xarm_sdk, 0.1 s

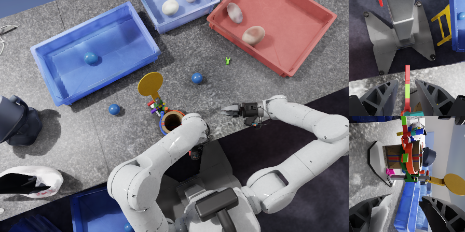R 361 -263 197, 40 88 -26, 17 21 96, 44. L 256 -39 201, -18 6 -98, 24 97 1, 24. Camera 191 77 1257, 22 -10 -97, -41 -91 0
right.set_servo_cartesian([360.9, -263.4, 196.8, 105.3, -3.7, 154.6])
right.set_gripper_position(472)
left.set_servo_cartesian([255.8, -38.8, 201.4, 179.3, -11.1, 166.3])
left.set_gripper_position(254)

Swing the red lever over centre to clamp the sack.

right.set_servo_cartesian([360.8, -263.4, 196.5, 105.3, -3.6, 154.6])
right.set_gripper_position(468)
left.set_servo_cartesian([255.4, -37.5, 199.3, 179.1, -11.2, 166.2])
left.set_gripper_position(259)
